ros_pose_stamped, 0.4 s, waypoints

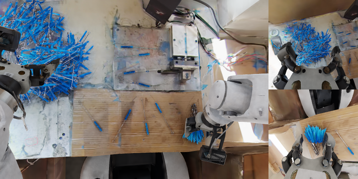R 235 -133 26, -43 -2 -90, 23 96 -13, 70. L 452 359 199, 78 -18 -60, -23 -97 -1, 120. Camera 298 200 722, 12 -17 -98, -2 -99 17
right_pose: {position: {x: 0.2351, y: -0.1328, z: 0.0264}, orientation: {x: -0.130, y: -0.967, z: 0.039, w: 0.215}}
right_gripper: {position: 0.0701}
left_pose: {position: {x: 0.4518, y: 0.3594, z: 0.1994}, orientation: {x: 0.888, y: -0.105, z: 0.445, w: 0.048}}
left_gripper: {position: 0.1202}

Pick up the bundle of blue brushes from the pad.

right_pose: {position: {x: 0.2352, y: -0.1323, z: 0.0168}, orientation: {x: -0.130, y: -0.967, z: 0.039, w: 0.215}}
right_gripper: {position: 0.0695}
